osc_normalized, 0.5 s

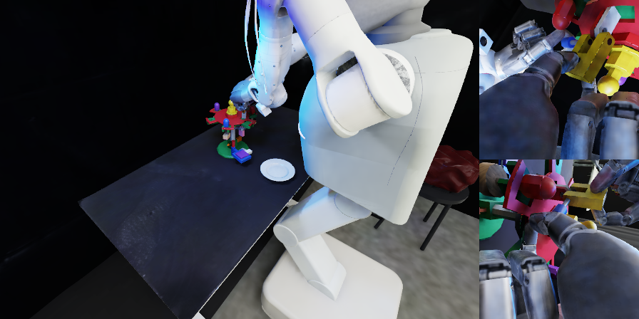R 496 -79 199, -50 67 -55, -74 0 67, 0, tips -39 -91 193, -39 -95 193, -26 -75 100, -5 -78 93, 13 -85 83. L 461 -19 245, 36 -51 -78, 84 54 4, 12, tips -39 85 192, -40 105 193, -25 77 99, -4 79 94, 15 84 84. Camera -80 660 622, 51 -60 -62, -77 -64 0

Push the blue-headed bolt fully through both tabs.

[0.000, 0.000, 0.000, 0.000, 0.000, 0.000, 1.00, 0.000, 0.000, 0.000, 0.000, 0.000, 0.000, 0.000, 0.000, 0.000, 0.000, 0.000, 0.000, 0.000, 0.000, 0.000, 0.001, 0.000, -0.043, -0.003, 0.006, 0.003, 1.00, 0.000, 0.000, 0.000, 0.000, 0.000, 0.000, 0.000, 0.000, 0.000, 0.000, 0.000, 0.000, 0.000, 0.000, 0.000]
